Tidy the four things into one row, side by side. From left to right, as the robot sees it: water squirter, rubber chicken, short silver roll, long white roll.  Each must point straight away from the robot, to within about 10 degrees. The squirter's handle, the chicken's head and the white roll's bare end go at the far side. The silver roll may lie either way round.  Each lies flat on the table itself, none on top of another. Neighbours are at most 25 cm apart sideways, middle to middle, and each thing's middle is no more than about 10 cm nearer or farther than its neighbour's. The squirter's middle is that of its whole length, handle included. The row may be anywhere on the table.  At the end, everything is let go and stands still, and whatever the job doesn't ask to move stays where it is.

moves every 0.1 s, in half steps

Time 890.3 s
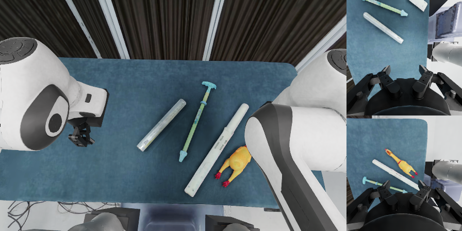C567 R564642287501600497494497400085e554555171 L439644298499600497491497400085e431555182

R520500500504500500500 L521508509504492500471
R540500503506500501500 L540516517506484499471
R568500504506500501500 L583532532506466499473
R591502501 L618550542502454498489
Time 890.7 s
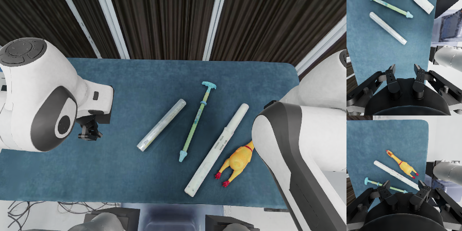C567 R569642288500600499493499400085e554555171 L445644300498600502501502400056e432555184

R585502500 L649570552498442498500
R568504500 L666580562495438495500
R542504503 L675582569493434493500
R526504505 L678580575493432493500
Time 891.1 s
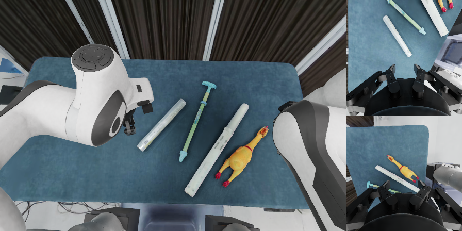C567 R577642288499600500492500400085e554556171 L467653307497600504532505405056e437551197

R517504506 L680578580491432491500
R515504506 L680578580491430491500
R516506504 L674578583491430491500
R514506504 L667578586493430495500
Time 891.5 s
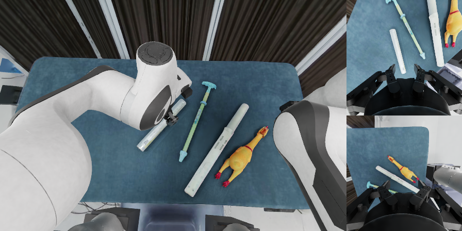C567 R578641288501600501493501400085e554555172 L494662316499600503563503423056e443549220

R510506503 L663582588494432497500
R508504503 L665586588494432497500
R508504503 L654600579495438495500
R506502503 L645614571495444495500
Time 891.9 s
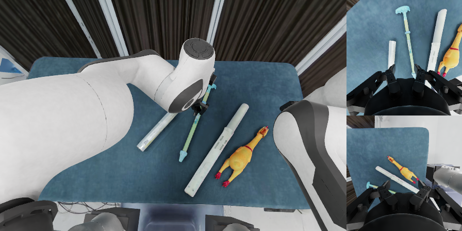C567 R578642288501600500493500400085e554555172 L517672326499600502586502448056e447555245

R506502503 L607622553494462497500
R504502502 L570622540496474500500
R504502502 L535600528498486500500
R504502502 L516574522500492500500
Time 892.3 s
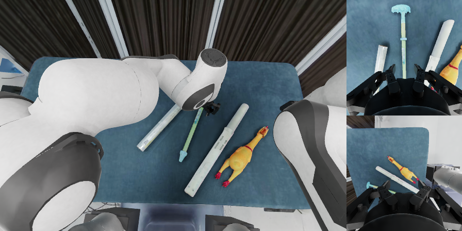C567 R578642288501600500493500400085e554555172 L527688330500600499592499460056e453564261

R504502502 L506542517
R504502502 L502520514
R504502502 L505508511
R504502500 L505506509
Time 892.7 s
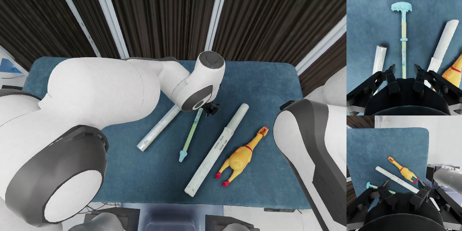C567 R579642288501600500493500400085e554555173 L527691331501600499592499461056e453566263

L503508508
L503510506
L501510506
L501510506
L501510506
L501510506
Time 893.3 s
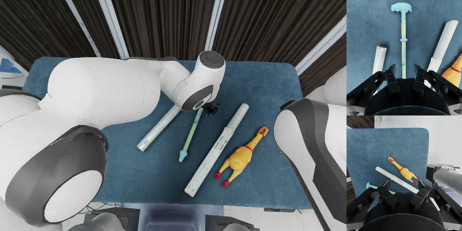C567 R579642288501600500493500400085e554555173 L528691331501600499592499461056e453566263

L501510506
L503510506
L504508504
L504508504
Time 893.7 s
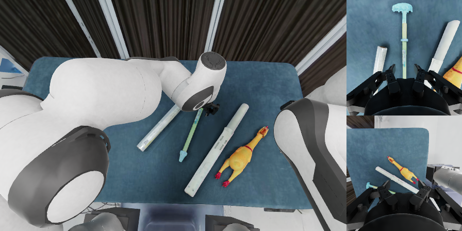C567 R579642288501600500493500400085e554555173 L527691332500600500592500461056e454566263

L504506504
L504506504
L504506504
L504506504
L504506502
L504506502
L502504502
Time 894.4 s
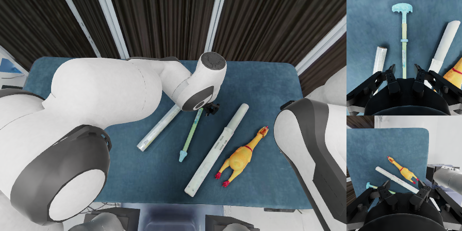C567 R579642288501600500493500400085e554555173 L528692332500600500592500461056e454566264

hold
hold
hold
L502520500
L502538498
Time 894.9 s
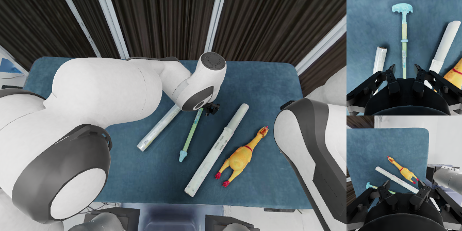C567 R579642288501600500493500400085e554555173 L528693332500600500592500461056e454567265

L502566496
L502586496
L502586496
L500578496
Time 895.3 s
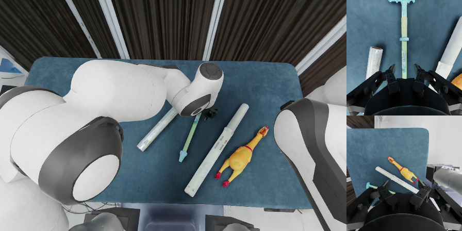C567 R579642288501600500493500400085e554555173 L528704332500600500592500461056e457571269

L502556500
L502534504
L503514506
L503500506
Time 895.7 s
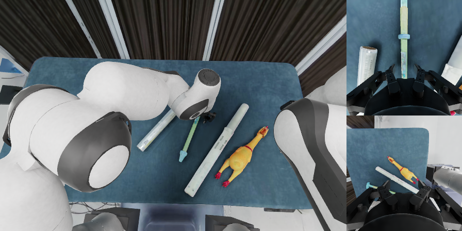C567 R579642288501600500493500400085e554555173 L528711331500600499592500461056e459575272

L502496504
L502494502
L500496502
L500496502
L498496502
L498496502
L498496502
L498496500
L500496500
L500496500
L500496500
L498496500
L498496502
L498496500
L498496500
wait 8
L498496500500502500460
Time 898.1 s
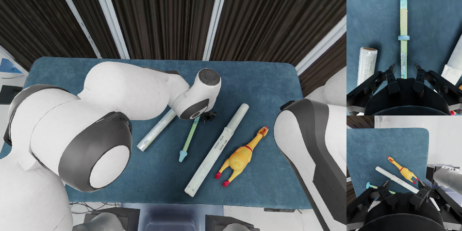C567 R579642288501600500493500400085e554555173 L528711332500600500592500461055e459575272

L498496500500502500460
L498496500500502500460
L498496500500502500462
L498496500500502500478
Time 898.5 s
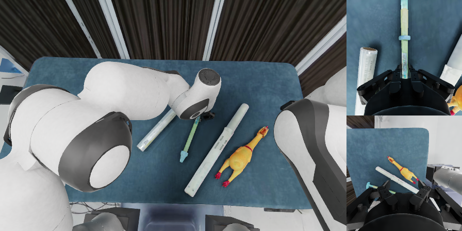C567 R579642288501600500493500400085e554555173 L528711332500600500592500461016e459575272

L498496500500502500484
L498496500500502500484
L498496500500502500484
hold
hold
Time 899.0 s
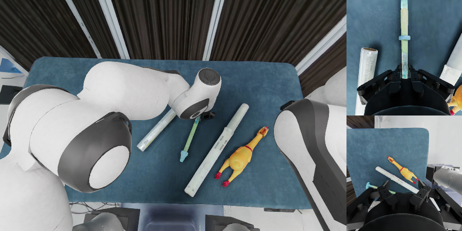C567 R579642288501600500493500400085e554555173 L528710332500600500592500461016e459575272

hold
L496502498
L496488498
L496474498
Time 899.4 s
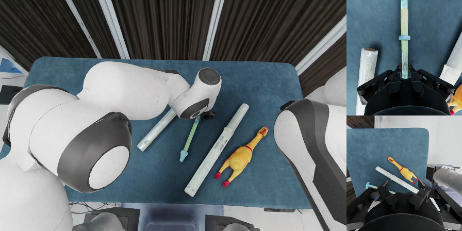C567 R579642288501600500493500400085e554555173 L528710332500600501592500461016e458575271

L496446496
L497422494
L471406489496496502490
L445398486494494499490
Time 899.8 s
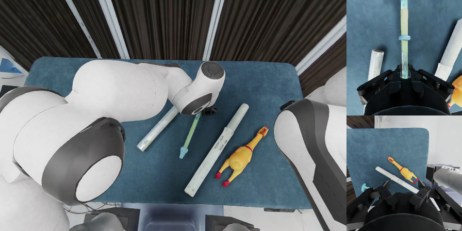C567 R579642288501600500493500400085e554555173 L528700334499600503592502460016e456570267

L414424482492490499490
L394454477492490497490
L404484475492490497490
L427500471492492497490
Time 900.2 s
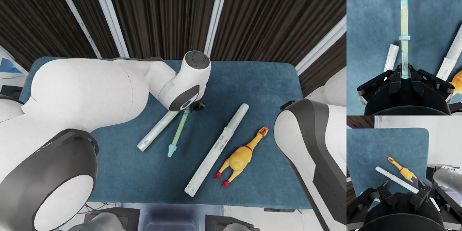C567 R579642288501600500493500400085e554555173 L513692334497600502593503463016e450563260

L465504476495494495490
L492504479495496493490
L506502483495496493490
L510500487495496493490
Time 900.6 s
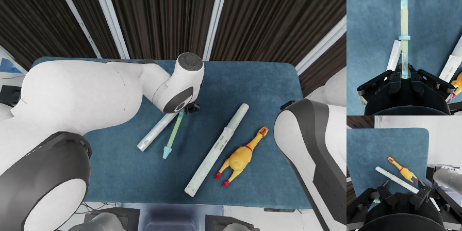C567 R579642288501600500493500400085e554555173 L510692333497600501593504464016e449562259

L509500489497496494490
L509500489497496494490
L509500489497496494490
L509500489497496494490
L509500489497496494490
L507500489497498494490
L503498492
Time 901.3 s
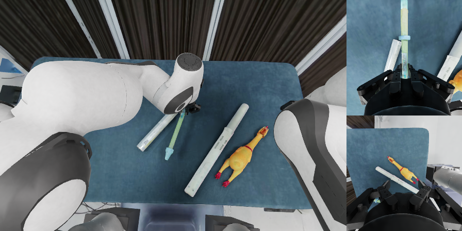C567 R579642288501600500493500400085e554555173 L511692332499600500594501466016e449561259

L498498496
L498498498
hold
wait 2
L474498499
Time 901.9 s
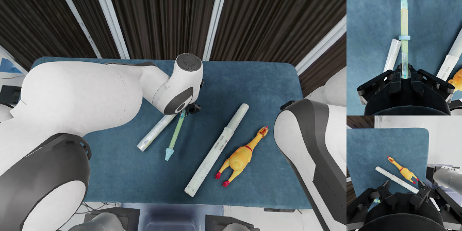C567 R579642288501600500493500400085e554555173 L511692331500600500594500465016e449561258

L450498498498496500490
L403498499500492500490
L365498498500488500490
L333496496502486500490
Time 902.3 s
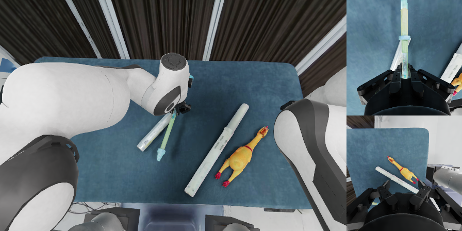C567 R579642288501600500493500400085e554555173 L498693332500600499595499469016e445559255

L314496492502486500490
L308494489502486502490
L310492488502486502490
L316492488502486502490
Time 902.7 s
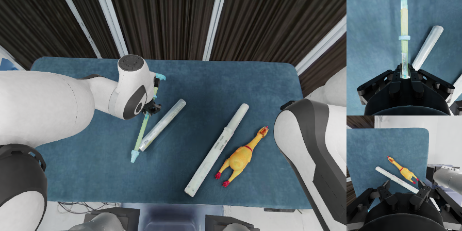C567 R579642288501600500493500400085e554555173 L468693331500600499597500477016e438555249

L320494491502486500490
L322496491500486500490
L322496493500484500490
L323498495500484500490
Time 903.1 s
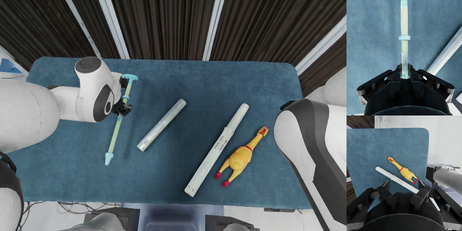C567 R579642288501600500493500400085e554555173 L440692330500600499599500485016e433552244

L323498497502486500490
L329504498502486500490
L333510498500486500490
L349524498500488500490
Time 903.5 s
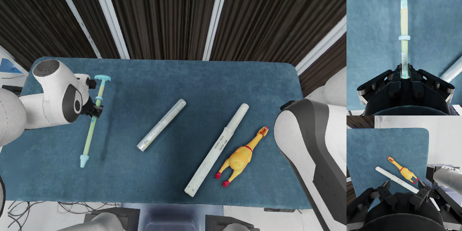C567 R579642288501600500493500400085e554555173 L412692328499600500600501493016e427552243

L365540504498490500490
L400566512498492498490
L425588517498494498490
L459598523
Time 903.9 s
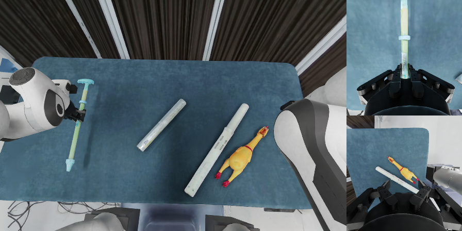C567 R579642288501600500493500400085e554555173 L396697326499600501600501498016e422554246

L479598526
L491580527
L493562527
L493542525
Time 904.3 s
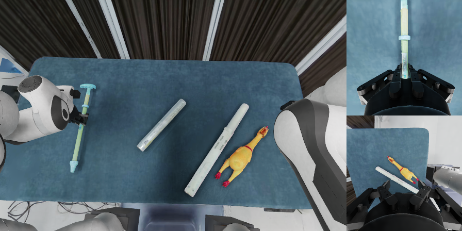C567 R579642288501600500493500400085e554555173 L395707326500600501600500498016e419558254

L493526523
L493520521
L493516521
L494518519
L494518519
L496518520
L496518520
L496518520
L496518520
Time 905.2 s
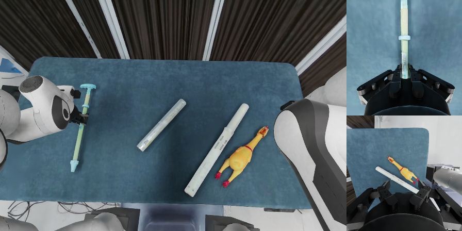C567 R579642288501600500493500400085e554555173 L395708327500600501600500498016e419559255

L496518518
L496518516
L497516512
L499512508
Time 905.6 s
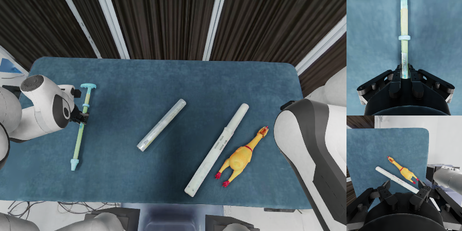C567 R579642288501600500493500400085e554555173 L394709329500600501600500498016e418560257

L499508506
L499506506
L499506506
L500506504
L500506504
L500506504
L500506504
L500506504
L500506504
L500504504
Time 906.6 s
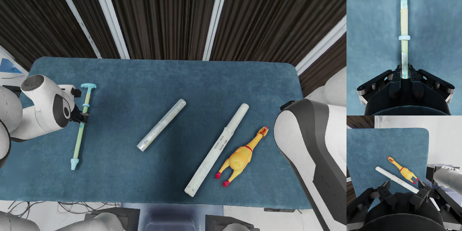C567 R579642288501600500493500400085e554555173 L394710329500600501600500498016e418561258

hold
hold
L502500498498500500526
L502498498498500500526
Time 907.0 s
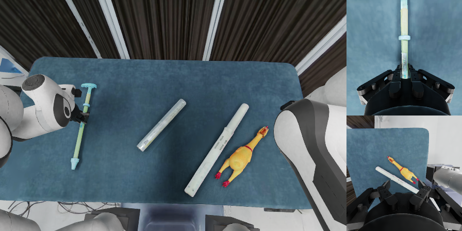C567 R579642288501600500493500400085e554555173 L394710330500600500600500498021e418561259

L502498498498500500526
L502498496498500500515
L500500496
L501500494
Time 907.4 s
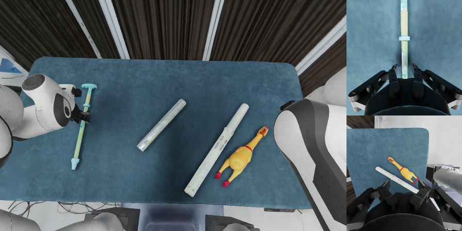C567 R579642288501600500493500400085e554555173 L394710330500600500600500498042e418561259

L501500494
L502500496
L502500496
L502500496
L502500496
L503500494
R496516500500488504500 L502480496
R494534499500476504500 L500462496
R486568500499452508500 L500422498500500500540
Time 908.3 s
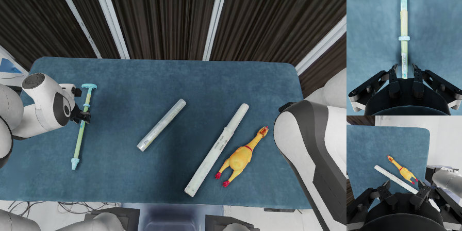C567 R579644287500600499501499400085e555555173 L394709330500600499600500498043e418560257

R481598504501434508500 L500384496500500500540
R477628507499418510500 L494344485502500500540
R475650509497408510500 L489318475502500500527
R477668511495410507500 L464322447502500502514
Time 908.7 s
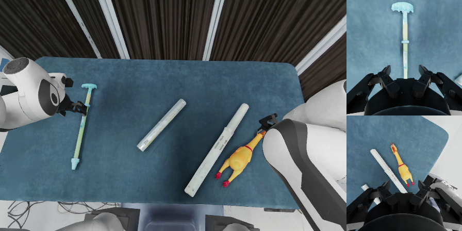C567 R574660286495600500541502409085e560554176 L392691331501600499600499497084e422554246

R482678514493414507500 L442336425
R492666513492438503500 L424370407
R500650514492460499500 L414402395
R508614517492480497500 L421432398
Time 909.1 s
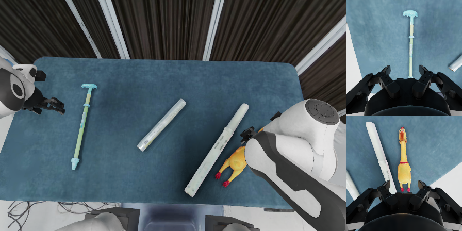C567 R571682285493600496568502426085e564549193 L381671322501600500600499497084e426549230

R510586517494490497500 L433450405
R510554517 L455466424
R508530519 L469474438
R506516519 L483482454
